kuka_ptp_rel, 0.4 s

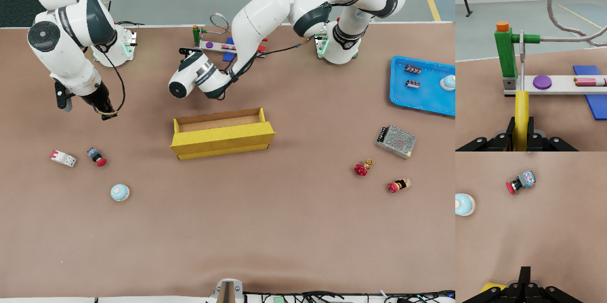R joints 13 -13 5 -138 2 125 88, 438 -374 241, 0 0 -100, -94 -33 0, 1. L joints -61 63 -13 -68 -35 96 134, 39 -120 28, -83 14 -54, 16 99 0, 17. Camera 875 20 1044, -35 -1 -94, 0 100 -1

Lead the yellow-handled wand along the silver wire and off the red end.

R: GRIP(0.0)
L: PTP_REL {A1 -0.08, A2 -3.29, A3 0.36, A4 -3.52, A5 -0.20, A6 1.89, A7 0.02}
L: GRIP(0.1)
